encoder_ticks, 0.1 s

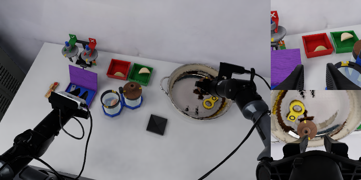R joints 9 103 -73 6 33 10, 451 -213 121, 50 15 -86, -4 99 15, 39. L joints -9 53 -15 8 -15 -9, 291 234 197, 91 -20 -35, -22 -98 -1, 23. Camera 22 -10 796, 47 10 -88, 20 -98 0
2147,3217,1223,2115,2424,2156,39,1943,2652,1872,2134,1879,1950,23

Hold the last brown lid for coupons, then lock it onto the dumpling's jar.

2087,3282,1189,2179,2402,2075,40,1943,2652,1872,2134,1879,1950,24
